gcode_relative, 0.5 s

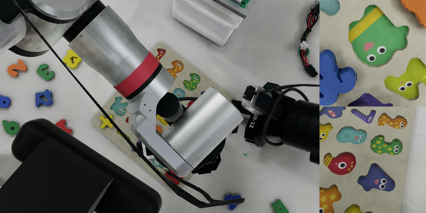R 355 -101 19, -11 81 -57, 99 14 0, 0. L 257 -72 30, 12 -8 -99, 74 67 3, 37. Camera 148 -45 826, 15 10 -98, 54 -84 0

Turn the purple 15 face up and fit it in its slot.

T2 G91 G1 X0.3 Y0.1 Z-5.5 A0.0 B0.0 C0.0 S26.1
